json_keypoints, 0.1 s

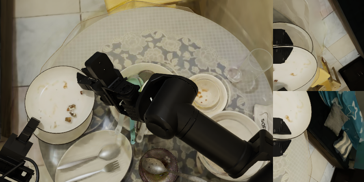R 497 219 123, 39 67 -63, 82 -56 -9, 12. L 338 333 116, 66 7 -75, 69 -46 56, 5. Camera 203 25 954, 30 4 -95, 13 -99 0
{"right": {"points": [450.4, 138.4, 198.4, 483.5, 228.1, 124.2, 509.9, 210.2, 121.3]}, "left": {"points": [259.2, 325.4, 205.6, 346.8, 327.5, 122.7, 330.0, 338.9, 108.8]}}

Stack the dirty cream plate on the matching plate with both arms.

{"right": {"points": [444.4, 147.7, 183.1, 479.5, 234.1, 106.9, 496.4, 223.4, 105.3]}, "left": {"points": [247.5, 328.7, 195.0, 334.2, 334.9, 111.6, 320.3, 343.6, 100.2]}}
